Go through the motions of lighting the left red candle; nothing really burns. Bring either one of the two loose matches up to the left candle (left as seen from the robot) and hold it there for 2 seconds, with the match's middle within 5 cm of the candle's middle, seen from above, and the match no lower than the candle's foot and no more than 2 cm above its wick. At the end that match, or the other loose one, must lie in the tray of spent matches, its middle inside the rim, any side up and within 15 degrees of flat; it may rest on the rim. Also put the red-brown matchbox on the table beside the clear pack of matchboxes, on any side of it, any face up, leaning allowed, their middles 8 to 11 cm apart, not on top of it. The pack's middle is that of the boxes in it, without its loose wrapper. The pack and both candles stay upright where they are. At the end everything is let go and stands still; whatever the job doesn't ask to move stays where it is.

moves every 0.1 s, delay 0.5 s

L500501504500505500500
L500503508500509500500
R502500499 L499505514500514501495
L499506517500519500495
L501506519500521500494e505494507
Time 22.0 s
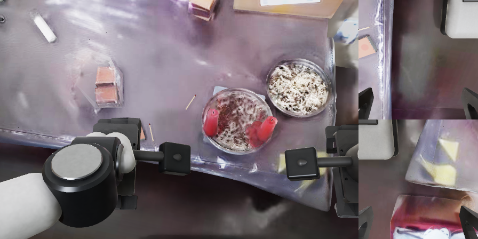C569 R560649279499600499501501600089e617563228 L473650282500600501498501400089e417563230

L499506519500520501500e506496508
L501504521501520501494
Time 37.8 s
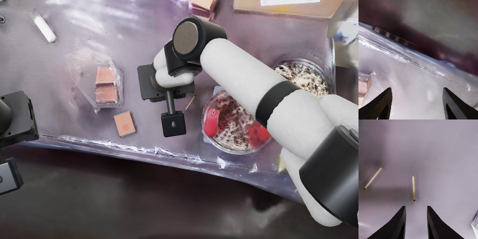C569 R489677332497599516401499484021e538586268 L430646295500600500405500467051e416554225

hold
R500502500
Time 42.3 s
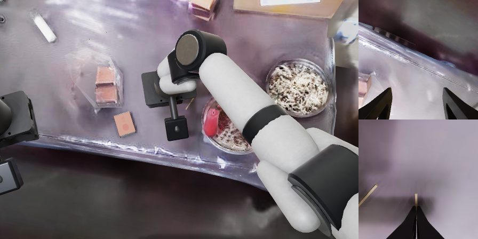C569 R490686332497599517402500482001e538598266 L430646295500600500405500468051e416554225

R498499500
hold
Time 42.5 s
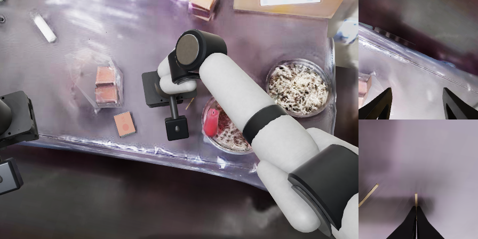C569 R490686332497598517402500482001e538598266 L430646295500600500405500468051e416554225

hold
hold
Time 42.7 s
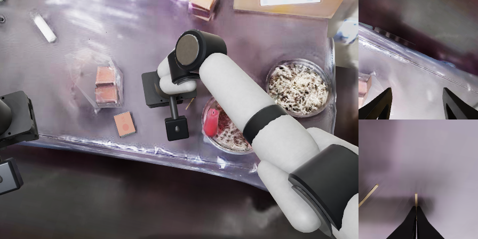C569 R490685332497598517402500483001e538598266 L430646295500600500405500468051e416554225

hold
hold
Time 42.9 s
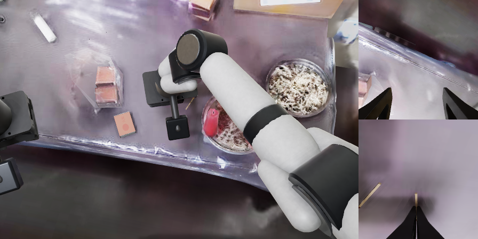C569 R491685332497598517402500483001e538598266 L430646295500600500405500468051e416554225

R500489495500501500500
R500478489500503500500
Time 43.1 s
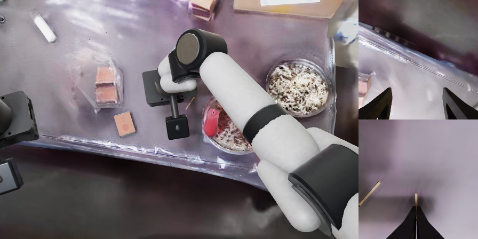C569 R490685333497598517402500483001e538598266 L430646295500600500405500468051e416554225

R507461486500506499500e555513498
R514454483500508498500
R516456480500509497500
R513457479500509498500
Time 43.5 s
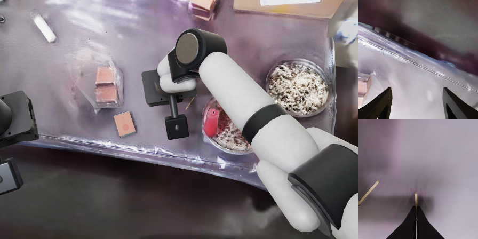C569 R488685331495599516402498482001e541599266 L430646295500600500405500468051e416554225

R519464474499512499500
R528472472499516499500e548483495
